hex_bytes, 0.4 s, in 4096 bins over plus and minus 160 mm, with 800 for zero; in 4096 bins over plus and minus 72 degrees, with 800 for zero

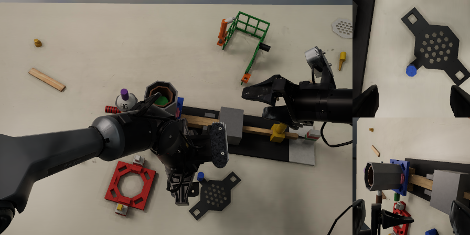R 168 540 301, -75 57 34, 60 80 -2, 90. L 41 634 193, 31 95 -1, 0 -1 -100, 75. Camera 705, 1 90 44, 100 -1 0

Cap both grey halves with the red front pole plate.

80080080080080080019B7E68A266A89C7F25FC00D
